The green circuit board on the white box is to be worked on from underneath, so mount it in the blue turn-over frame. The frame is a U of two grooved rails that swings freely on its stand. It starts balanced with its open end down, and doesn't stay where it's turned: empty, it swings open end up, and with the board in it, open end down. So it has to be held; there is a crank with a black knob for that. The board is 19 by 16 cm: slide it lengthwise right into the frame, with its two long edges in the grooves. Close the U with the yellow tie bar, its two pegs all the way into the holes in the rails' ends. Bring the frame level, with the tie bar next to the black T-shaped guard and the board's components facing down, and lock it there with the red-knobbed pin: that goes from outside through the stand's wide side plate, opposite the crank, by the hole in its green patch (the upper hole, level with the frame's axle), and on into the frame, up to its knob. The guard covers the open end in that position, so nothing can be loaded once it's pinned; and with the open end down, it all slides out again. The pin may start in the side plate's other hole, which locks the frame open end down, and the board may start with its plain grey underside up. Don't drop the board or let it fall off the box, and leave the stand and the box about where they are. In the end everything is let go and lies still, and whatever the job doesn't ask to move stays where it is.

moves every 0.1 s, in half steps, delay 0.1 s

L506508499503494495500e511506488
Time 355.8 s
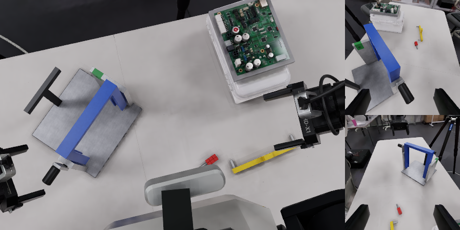C580 R545712283411543485486506599088e620672233 L425725263576558529541493409088e400691183

L518528500513480486500e543520460
L528550494521460478500e581530429
L521560486522444476500e611526412
L505562477518436483500e623514414
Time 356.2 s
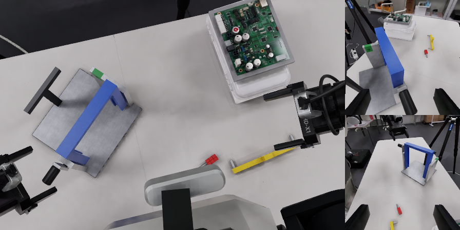C580 R545712283411543485486506599088e620672233 L429732263573545552558499419088e411694175

L490556471512442492500e611500430
L491538474503462497500e574494459
L497516487500484498500e530496484
hold
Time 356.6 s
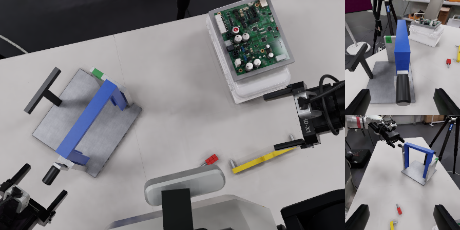C580 R545712283411543485486506599088e620672233 L427741259553537576582500443088e429695162

hold
hold
hold
R499498504497504503500e498504498
R498496518489516512500e495514493
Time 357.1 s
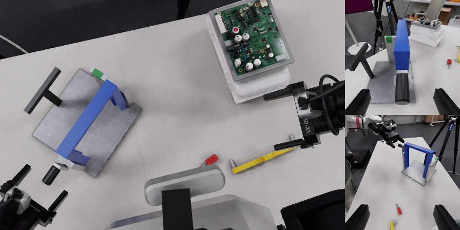C580 R545712284411543485486506599088e620672233 L428742259552537577583501444088e430695162

R502496539478532526500e488528487
R508496557468544536500e481542482
R519502572460556544500e474552478
R533514583454564553500e467558474
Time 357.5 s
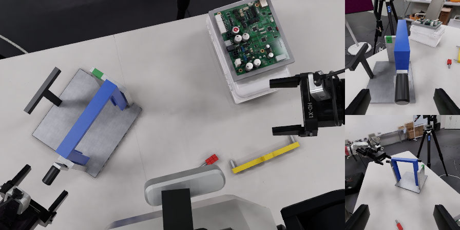C580 R546711293402521504509524597088e617679230 L428742259552537577583500444088e430695162

R553534587447568558500e460564477
R570556585442570561500e454566478
R578582572441570563500e447564478
R583608553441568563500e443560481
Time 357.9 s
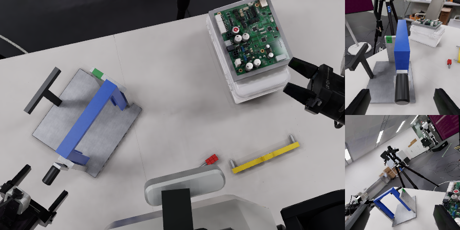C580 R559719311415490552532569565088e608691225 L428742259552537577583500444088e430695162

R578626529444562560500e442556483
R566634506448556552500e442548485
R551628491453548545500e448540487
R535612481461538537500e455530492
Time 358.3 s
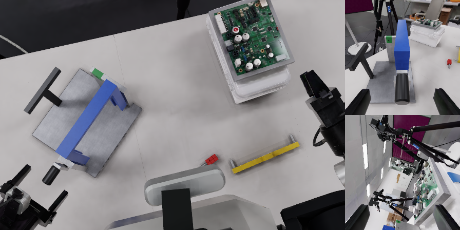C580 R575745317452491587515597519088e596702221 L428742259552537577583500444088e430695162

R521588480472528527500e466522497
R509552486484516515500e478514497
R501520494494506507500e490506500
hold
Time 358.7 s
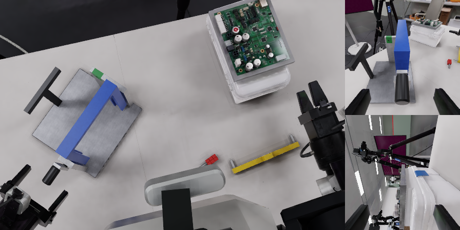C580 R579760313469500595500600500088e590706220 L428742259552537577583500444088e430695162

hold
hold
hold
R496500511500500500460 L502502502500500500460
R493500523500500500460 L503502505500500500460
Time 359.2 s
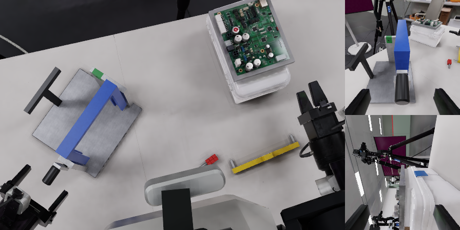C580 R579760314469500595500600500081e590707220 L428742259552537577583500444081e430695162

R492498529500500502460 L503502507500500500469
R497500516500500500473 L501500504500500500488
R497500516498500500486 L502500502
R493500523 L503502505
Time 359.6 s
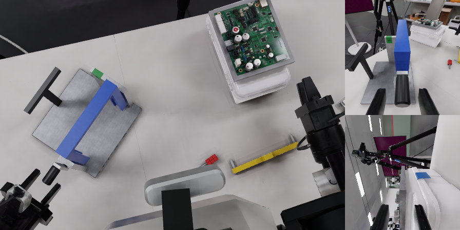C580 R578760318470500595499600499030e589707223 L428742259552537577583500444043e430695162

R489494530 L505502507e490496500
R494496517 L503500505e488494497
R497498516 L502502500
R495500523 L503502503
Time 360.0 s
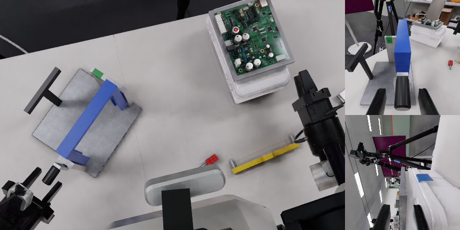C580 R576760322470501595499600499028e589708225 L429742260552537577583500444043e429695162

R494498529 L503502505
R496500518 L501500504
R497500516 L501500504
R495502523 L503502505
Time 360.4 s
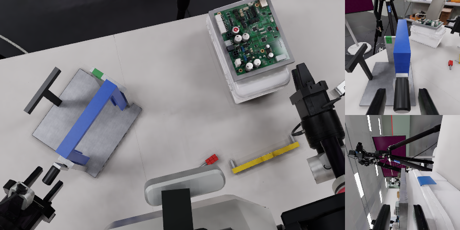C580 R575760327470501595499600499028e588709229 L429743261552537577583500444043e429695162

R492500529 L503502505
R493500525 L501502504
R496500518 L503502507
R497500514 L505504507
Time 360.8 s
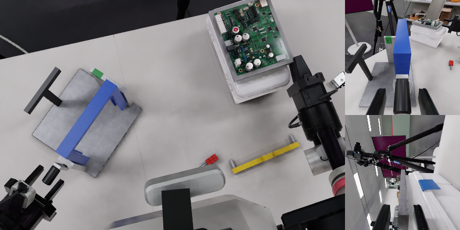C580 R573760332470501595499600499028e587709232 L430743262552537577583500444043e429695163

R498500508500500502471 L503502505498500502460
R500500502500500502471 L502500502498500502460
R500500500500500500485 L502498500500502500473
R502500500500500500486 L500498502500500500479
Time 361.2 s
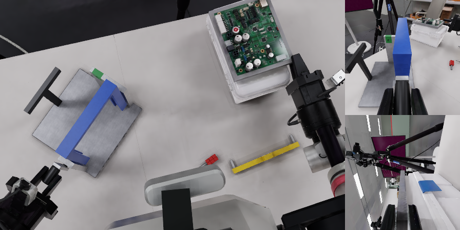C580 R573760333470501595498600499015e586710234 L430744262552538577583500444022e429696163

R502498500500500500486 L500498502502500500479
L500498502502500500479
R504498493 L490500508
R505498485 L481502514
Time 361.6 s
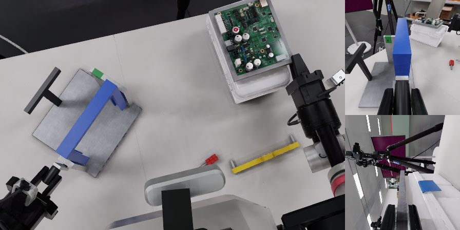C580 R573760333470501595498600498014e587710233 L430744263552537577583500444022e428696164

R505498485 L481502514
R508498483 L481506514
R508498481 L478510516
R508498483 L483508513
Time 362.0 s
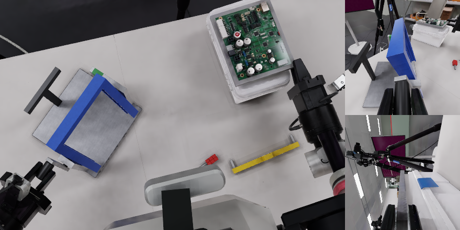C580 R574760329469501595498600498015e587709231 L426745265552537577583500444022e425697167

R507498485 L483512511
R508498483 L483516513
R508498483 L485514511
R507498485 L488514508
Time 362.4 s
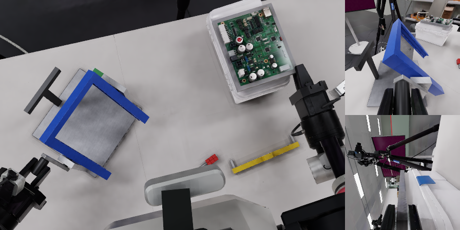C580 R575760326469501595498600498015e588709228 L422748268552537577583500444022e423699170

R507498487 L490516508
R507498487 L490516506
R506498489 L493512505
R506498489 L495512505
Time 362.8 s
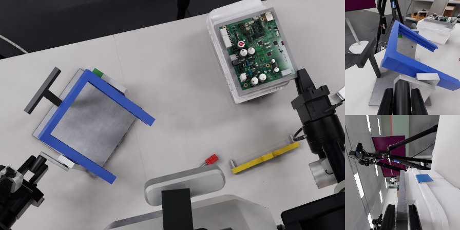C580 R576760323469501595498600498015e589708226 L420751269552537577583500444022e422701173

R506500491 L495512503
R506500491 L495512503
R504498491 L497510503
R504498491 L498510502
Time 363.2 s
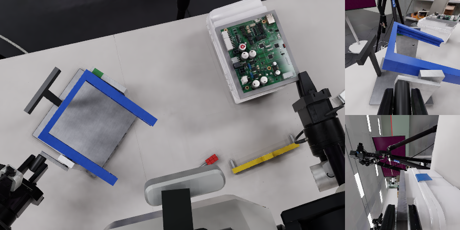C580 R576760321469501595498600498015e589708225 L419753270552537577583500444022e422702175

R504498493 L498508502
R503500495 L498506502
R503500497 L498506502
R503498497 L498508502
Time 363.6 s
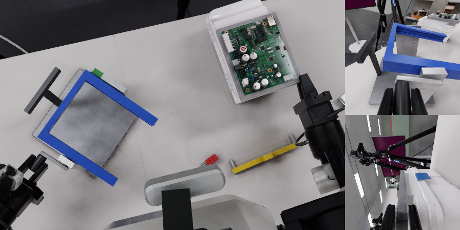C580 R577760320469501595498600498015e589708224 L419755270552537577583500444022e421702176

R503498495 L500506502
R503500495 L500506500
R503500495 L500506500
R503498495 L500506500
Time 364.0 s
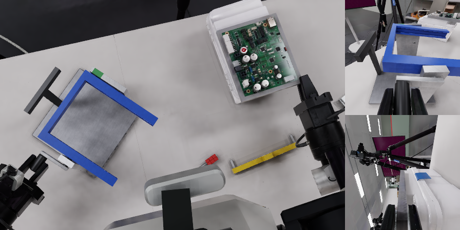C580 R577760319469501595498600498015e589707223 L419756270552537577583500444022e421703177

R503498495 L500506500
R503500497 L500506500
R503500497 L500506500
R503498497 L500506500
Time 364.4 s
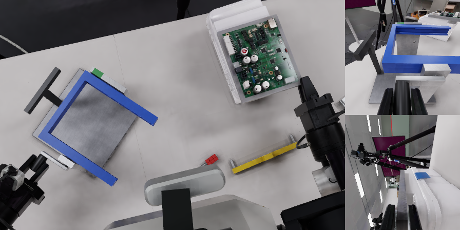C580 R577760319470501595498600498015e589707223 L419757270552537577583500444022e422703177

R503498495 L500506500
R503500495 L500506500
R503500497 L500504500
L500502500
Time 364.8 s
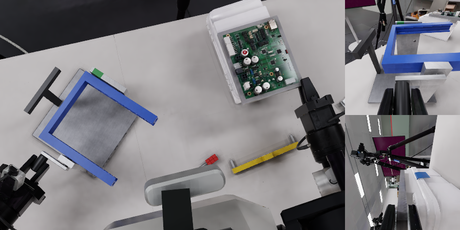C580 R577760318470501595498600498015e590707222 L419758270552537577583500444022e422703178

R502498498500500500516
R502498498500500500516
R502500498500500500512
hold
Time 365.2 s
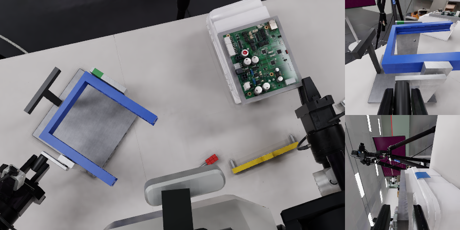C580 R578760318469501595498600499028e590707222 L419758270552537577583500444022e422704178

hold
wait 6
R488500497
R479500493
R471498492
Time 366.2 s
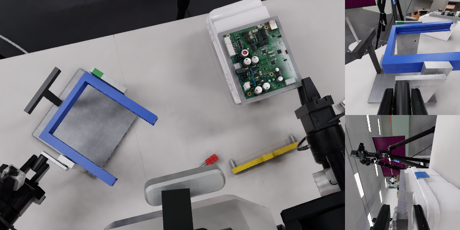C580 R577760317470501595498600498029e589707221 L419758270552537577583500444022e422704178

R470498489
R470498489
R469500491500502500500
R469500491
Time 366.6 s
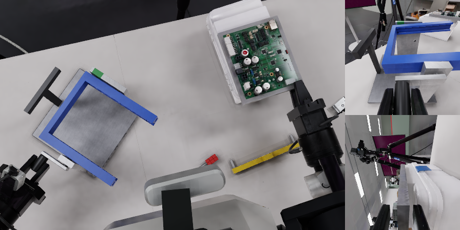C580 R572760315470501595499600498029e588707218 L419758270552537577583500444022e422704178

R471498492
R471498492
R469498491
R469500493
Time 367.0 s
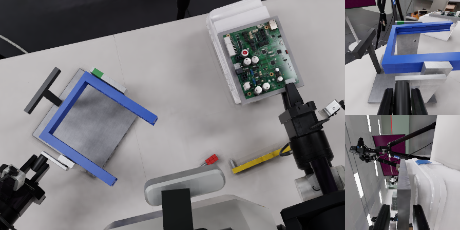C580 R566760314471501596499600498029e585708215 L419758270552537577583500444022e422704178

R468500495
R470498506
R474498515
R483496513502500500470
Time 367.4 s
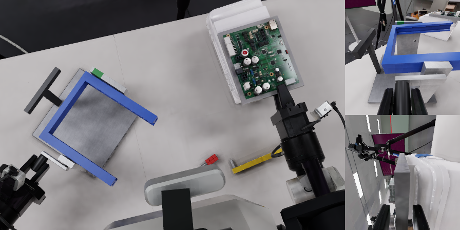C580 R561760314471502596499600498029e583709214 L419758270552537577583500444022e422704178

R491498504502500500470
R494498501500500500485
R496498501500500500485
R496498499502500500485
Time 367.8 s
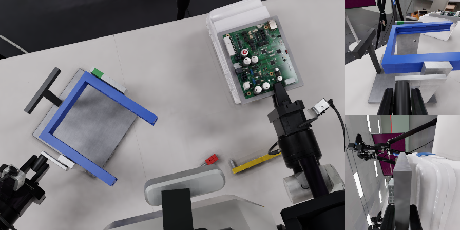C580 R560760315471501596499600498015e582709214 L419758270552537577583500444022e422704178

R496484499
R498468502
R490438471500484500490
R484416443500468498490
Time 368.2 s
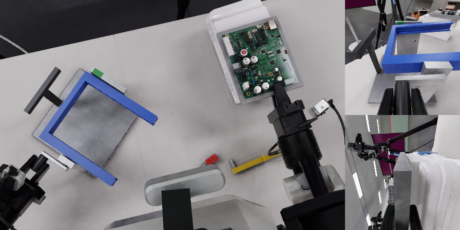C580 R559756314469502595499600497015e584706211 L419758270552537577583500444022e422704178

R479414428500462498490
R477414427500462498490
R477412427500462498490
R476412429500462500490
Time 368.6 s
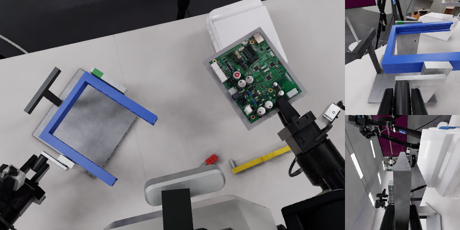C580 R556739299446505584502600496015e600691204 L419758270552537577583500444022e422704178

R484448460500478500490
R494480490502494500490
R498492502
R498492502
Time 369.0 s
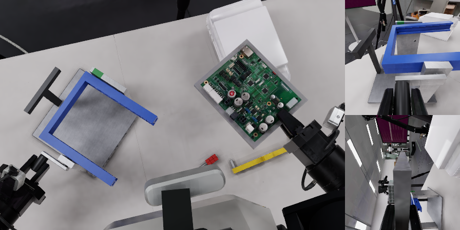C580 R554732292435506576504600495015e608681203 L419758270552537577583500444022e422704178

R498492502
R498492502
R498494502
R498494502
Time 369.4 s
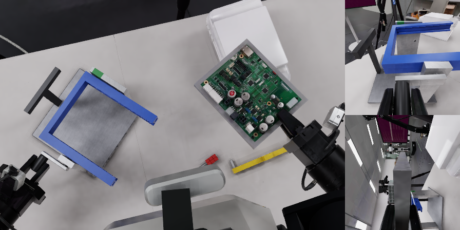C580 R554731292435505576503600496015e608681203 L419758270552537577583500444022e422704178

R500496502
hold
hold
hold
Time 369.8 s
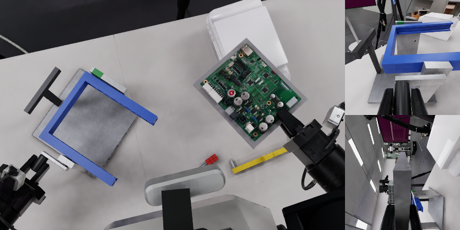C580 R553730292435505576503600496015e608681203 L419758270552537577583500444022e422704178

hold
R492510490e498502500
R469534465497494497490e491512496
R436564429495488497490e480522489
R407578402495484497490e468532487
R385574381494480499490e464536486
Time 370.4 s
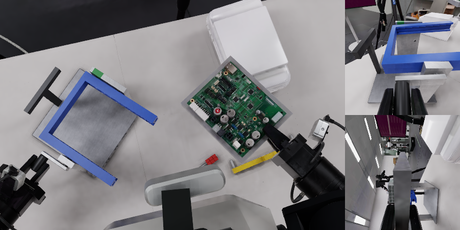C580 R544739282431507572506600495015e605684202 L419758270552537577583500444022e422704178

R375558371498476500490e464534486
R380540374500476502490e466530488
R404522395499480504490e471524492
R439510432499486504490e481514494
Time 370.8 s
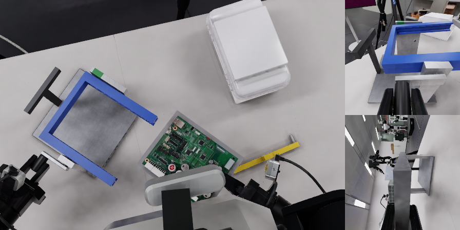C580 R520750257420508560507600496015e598690199 L419758270552537577583500444022e422704178

R473502472500494502490e490506498
R491500492
R497500497
R497500497
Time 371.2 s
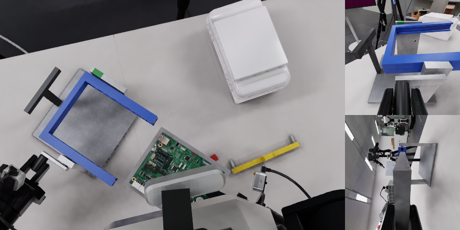C580 R515751251418508556506600496015e597692199 L419758270552537577583500444022e422704178

R497500495
R497500495
R497500497
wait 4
R495500503
R490500506
R488498508
R488498508
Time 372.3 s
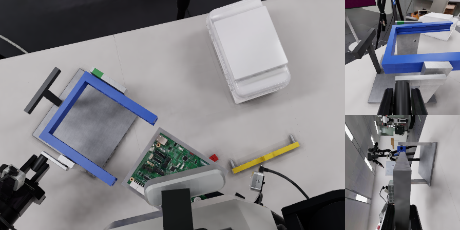C580 R514751251418508556507600495015e596692199 L419758270552537577583500444022e422704178

R488498508502500500490
R490498508
R492498507
R492498507
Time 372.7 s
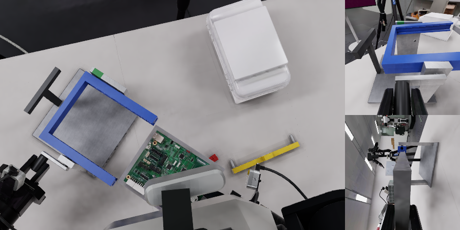C580 R512751252418508556507600496015e595694199 L419758270552537577583500444022e422704178

R492498507
R492498507
R493498505
R495498505
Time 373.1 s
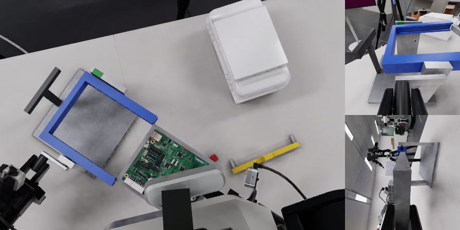C580 R511752253418508556507600496015e595694199 L419758270552537577583500444022e422704178

R495498505
R493498505
R493500505
R495500505
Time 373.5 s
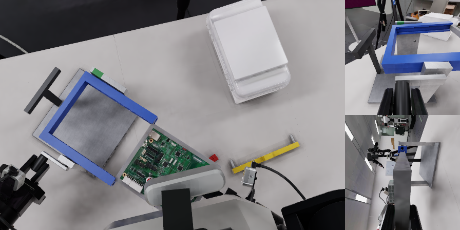C580 R510751254418508556507600496015e594695200 L419758270552537577583500444022e422704178

R495500505
R495500505
R493500505
R495500505
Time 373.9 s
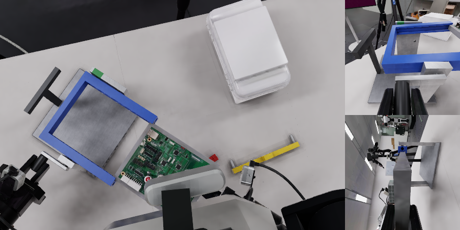C580 R509752255418508556507600496015e594695200 L419758270552537577583500444022e422704178

R497498503
hold
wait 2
R490500508
R481502514
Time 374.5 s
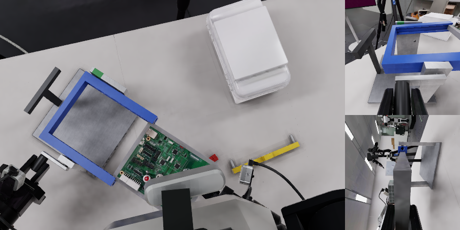C580 R508752255418508556507600496015e593696200 L419758270552537577583500444022e422704178

R474502517
R476502517
R476502517
R476502515
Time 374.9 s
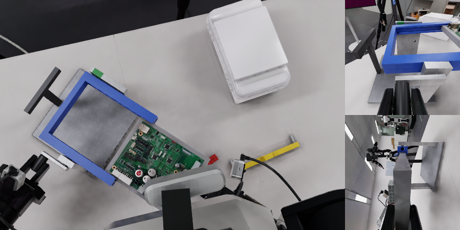C580 R503752259418507556506600496015e591699202 L419758270552537577583500444022e422704178

R476502515
R483502513
R483502513
R479502514
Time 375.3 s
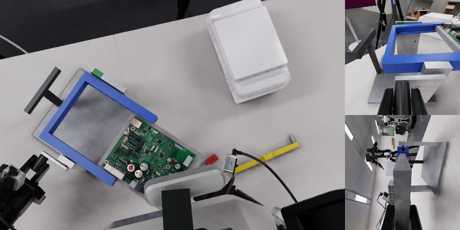C580 R499752262418507556506600496015e588701203 L419758270552537577583500444022e422704178

R476502515
R476502515
R476504517
R476502517
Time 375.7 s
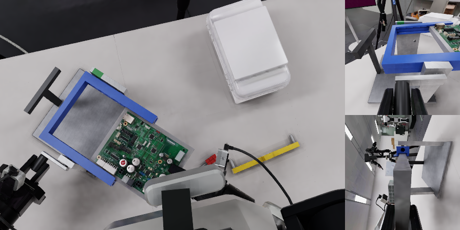C580 R494753265418507556506600496015e586704205 L419758270552537577583500444022e422704178

R476502515
R481502512
R481502512
R478504516
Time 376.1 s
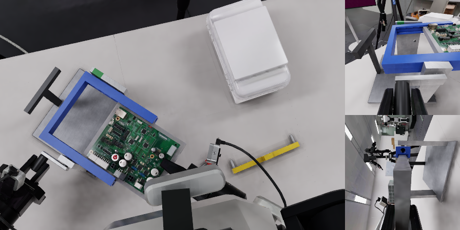C580 R490753268418507556506600496015e583706207 L419758270552537577583500444022e422704178

R476502517
R476502515502500502490
R476502515
R476502517
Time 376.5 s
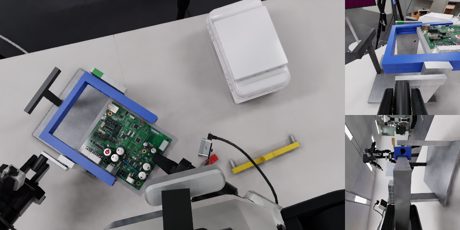C580 R485753271418507556506600497015e579709209 L419758270552537577583500444022e422704178

R476502517
R481502512
R481502512
R476502515
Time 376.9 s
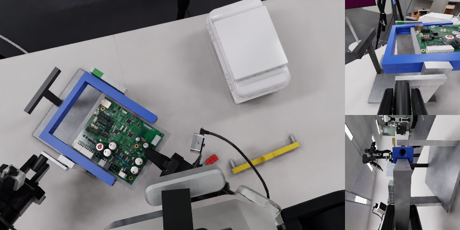C580 R481754274418506556506600497015e576711212 L419758270552537577583500444022e422704178

R474500517
R476502517
R476502517
R476502517
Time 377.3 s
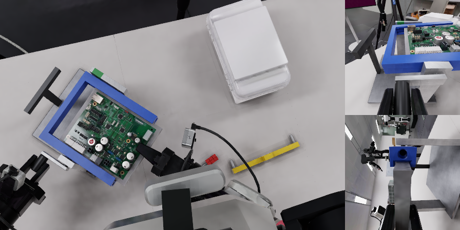C580 R476754277417506556505600497015e572713214 L419758270552537577583500444022e422704178

R478502518
R483502515
R488500510e496506518
R490502508e498504518
